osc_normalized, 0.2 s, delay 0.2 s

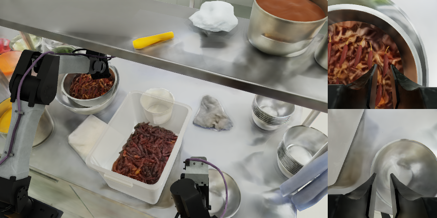R 243 -135 139, 84 18 -51, 28 -95 12, 21. L 597 395 102, 63 38 -68, 52 -85 1, 21. Camera -61 -153 872, 58 23 -78, 37 -93 0

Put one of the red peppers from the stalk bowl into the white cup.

[-0.029, -0.136, 0.144, 0.041, 0.076, -0.053, 0.49, 0.000, 0.000, 0.000, 0.000, 0.000, 0.000, 0.50]
